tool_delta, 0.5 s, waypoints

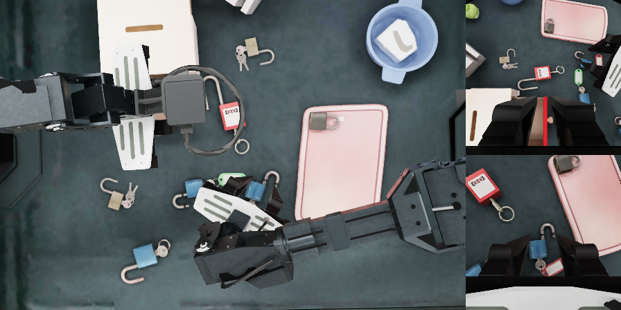R 43 819 -72, 35 85 39, 89 -17 -42, 39. L -81 677 46, 49 87 2, 8 -2 -100, 16. Camera 869, 0 100 -2, 100 0 0

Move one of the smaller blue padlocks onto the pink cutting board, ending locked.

R491502482503501493501 L514506490499506488501
